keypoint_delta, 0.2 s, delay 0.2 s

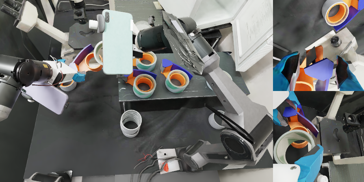R -79 418 374, -65 64 41, -1 -54 84, 93. L -221 521 361, 2 82 57, -88 -26 40, 56. Camera 714, 6 88 47, 100 -7 0

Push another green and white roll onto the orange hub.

R447522490493480511463501442 L500500500528508487472491513
